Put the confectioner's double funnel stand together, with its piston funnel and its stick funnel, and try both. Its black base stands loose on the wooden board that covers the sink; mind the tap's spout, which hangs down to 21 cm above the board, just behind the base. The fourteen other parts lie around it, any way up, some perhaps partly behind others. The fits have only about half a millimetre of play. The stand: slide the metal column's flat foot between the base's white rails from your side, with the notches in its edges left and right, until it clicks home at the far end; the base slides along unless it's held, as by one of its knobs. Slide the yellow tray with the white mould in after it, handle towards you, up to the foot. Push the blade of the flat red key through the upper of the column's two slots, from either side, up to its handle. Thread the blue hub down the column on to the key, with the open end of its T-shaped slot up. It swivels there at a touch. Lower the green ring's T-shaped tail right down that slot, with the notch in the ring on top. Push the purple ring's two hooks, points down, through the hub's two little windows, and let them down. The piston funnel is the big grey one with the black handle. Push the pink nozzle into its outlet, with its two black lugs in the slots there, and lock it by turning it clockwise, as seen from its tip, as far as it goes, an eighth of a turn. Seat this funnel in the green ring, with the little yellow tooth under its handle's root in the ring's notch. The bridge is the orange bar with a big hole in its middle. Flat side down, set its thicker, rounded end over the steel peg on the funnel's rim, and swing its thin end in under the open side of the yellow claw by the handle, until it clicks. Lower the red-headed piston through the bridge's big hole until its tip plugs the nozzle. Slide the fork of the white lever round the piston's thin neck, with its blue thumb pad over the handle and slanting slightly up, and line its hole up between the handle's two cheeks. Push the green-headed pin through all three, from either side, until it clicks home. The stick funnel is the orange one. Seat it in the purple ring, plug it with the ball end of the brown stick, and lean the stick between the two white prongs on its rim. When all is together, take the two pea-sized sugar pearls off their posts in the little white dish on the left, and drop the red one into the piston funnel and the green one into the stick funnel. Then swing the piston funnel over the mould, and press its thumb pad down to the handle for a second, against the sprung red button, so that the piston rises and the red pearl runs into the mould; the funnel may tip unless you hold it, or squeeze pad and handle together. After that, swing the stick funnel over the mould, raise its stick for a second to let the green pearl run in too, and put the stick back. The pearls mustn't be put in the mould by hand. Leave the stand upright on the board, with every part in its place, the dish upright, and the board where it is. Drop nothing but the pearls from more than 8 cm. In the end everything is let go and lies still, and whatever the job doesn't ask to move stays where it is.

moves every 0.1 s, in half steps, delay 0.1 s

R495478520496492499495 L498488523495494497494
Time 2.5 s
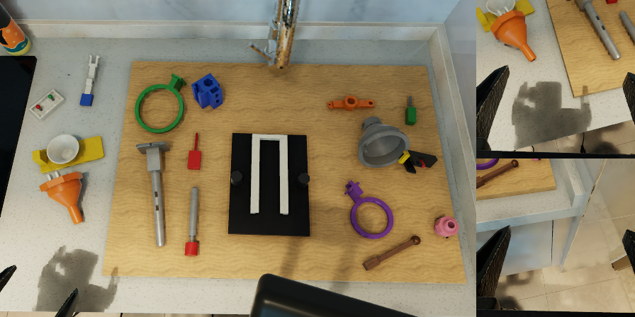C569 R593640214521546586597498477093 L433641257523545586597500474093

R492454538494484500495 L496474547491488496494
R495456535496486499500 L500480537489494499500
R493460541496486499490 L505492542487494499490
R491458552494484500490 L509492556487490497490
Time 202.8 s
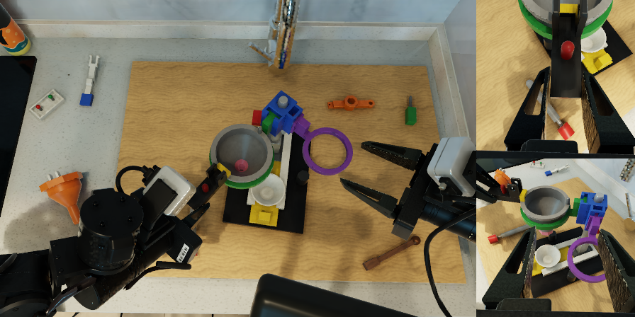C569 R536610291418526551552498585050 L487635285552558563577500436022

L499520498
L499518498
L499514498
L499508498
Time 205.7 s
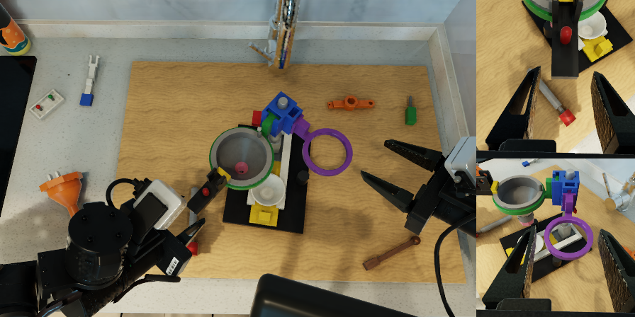C569 R549619296430530565568501573050 L482633279553559561575501433039

R575594554486546494494 L488454530509526481506
R554594562486544495494 L489468559510522483506
R540592570488546495500 L495478566509522487500
R521592577488546495500 L500486575509524489506
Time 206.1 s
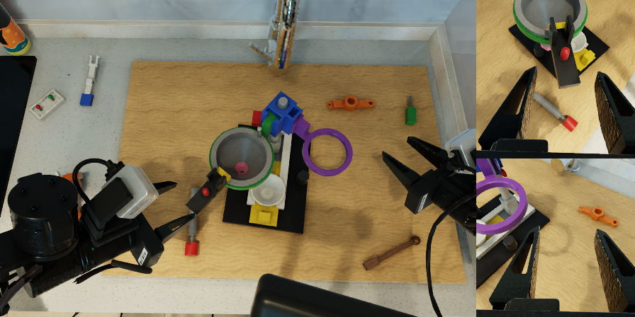C569 R563640311461541582591503541042 L482625287576546547554496416047

R504588582491544496500 L503492580509530487505
R486584587491540496495 L507498595508536485507
R476584587491536496495 L511502609508542485505
R467572584493528498500 L512510613506542486508
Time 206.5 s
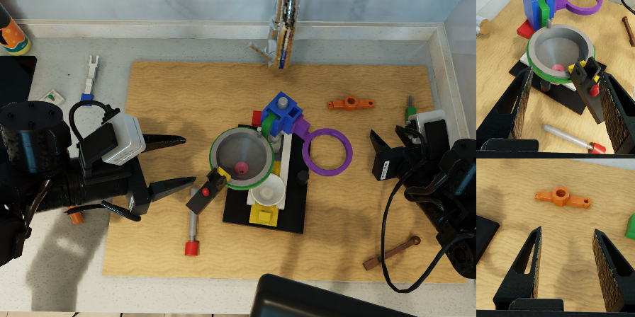C569 R562658327488549587599501513038 L485621302592531524525500403055

R464562580494524500500 L515514610504540484506
R470544564498516501500 L513516586501528489500
R477526552500508500500 L509518564498518494500
R491510529 L505512532497510497500
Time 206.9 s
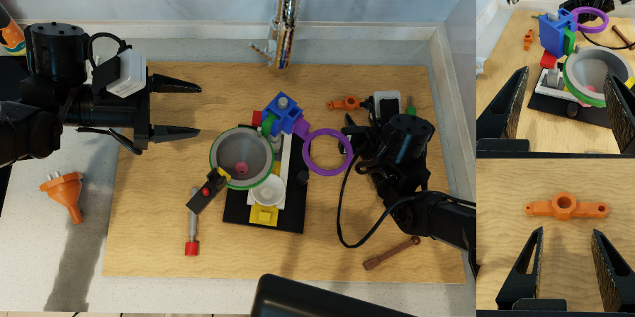C569 R558667337497552585600501503038 L487622315597524506506501400059

R497496513 L502506516
R499494504 L501504504
R501496502
R501496502
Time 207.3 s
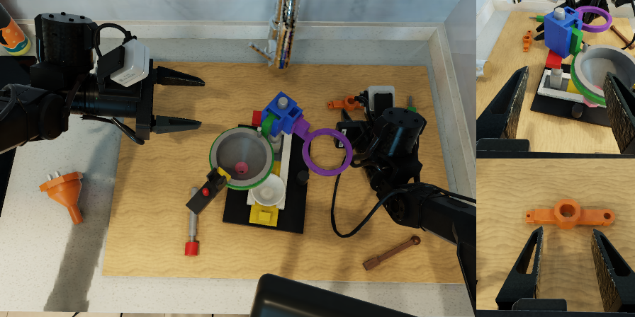C569 R557667339497551586600501503038 L487622317597523505505501400059

R501496502
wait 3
R502504514
R504508524502500499500
R507512525
R507514517
R506512515
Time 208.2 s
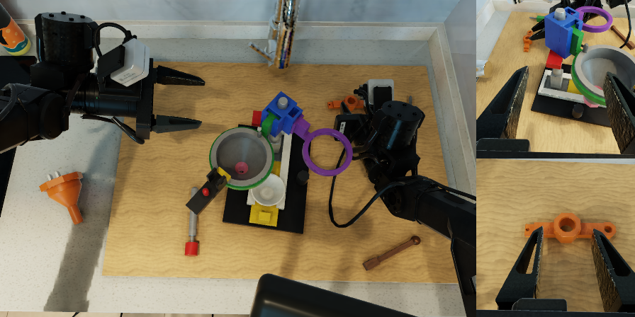C569 R558668343498550586600501502038 L487622317597523505505501400059

R502508514
R502510514
R503510510
R505510509
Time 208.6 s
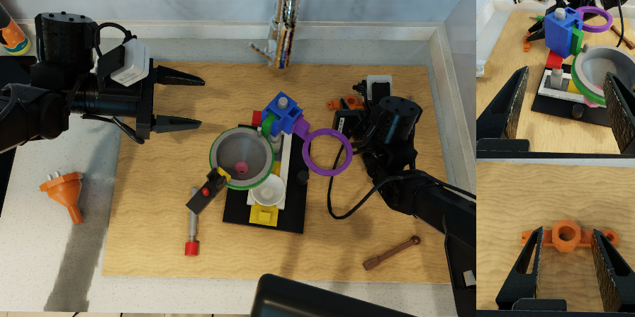C569 R557669346497550587600501502038 L487622317597523505505501400059

R503510512
R503510510
R501508504501498498474
R502504501501498498474
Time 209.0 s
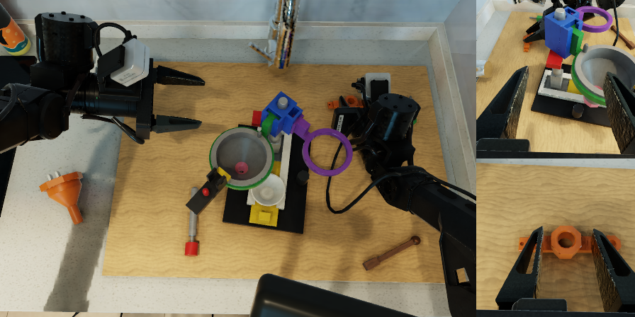C569 R557670347497550587600501503026 L487622317597523505505501400059

R502502501500500500486
R504504499498500501488
R504506499498500501488
R502504499500500500488
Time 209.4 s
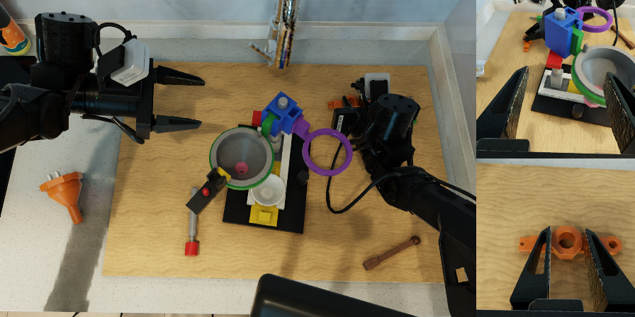C569 R558670347497550587600501503025 L487622317597523505505501400059

R502504499
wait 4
R498478499
R496456499
R496424493
